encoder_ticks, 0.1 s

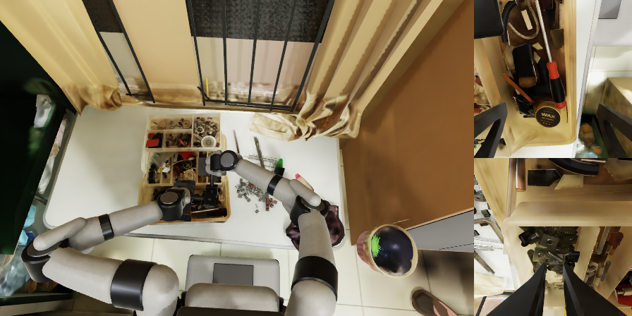R joints -53 6 -68 -74 -60 -29 -67, 470 100 139, 26 2 -97, -7 100 0, 17. L joints -55 72 -75 -140 -7 58 -57, 307 180 204, 1 0 -100, -100 0 -1, 89. Camera 63 1 1220, 39 1 -92, 6 -100 1
1445,2113,1277,1207,1363,1718,1289,17,1427,2868,1193,450,1966,2703,1397,89

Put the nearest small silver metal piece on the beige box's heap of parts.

1445,2113,1277,1207,1363,1718,1290,28,1428,2867,1190,447,1965,2708,1400,89
